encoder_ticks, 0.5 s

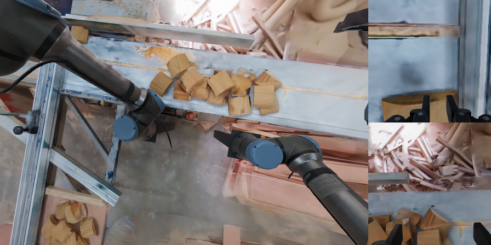R joints -73 -55 -112 -78 84 15, 377 -358 508, 45 1 -89, 0 -100 -1, 88. L joints -31 -125 -89 -45 95 239, 464 856 158, 0 22 -97, 0 97 22, 23. Camera 75 -2 857, 0 9 -100, 17 -98 -9
1212,1418,774,1163,3007,2218,88,1690,628,1031,1539,3132,4771,23

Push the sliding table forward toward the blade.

1212,1418,774,1163,3007,2218,88,1657,634,1006,1672,3211,4758,0
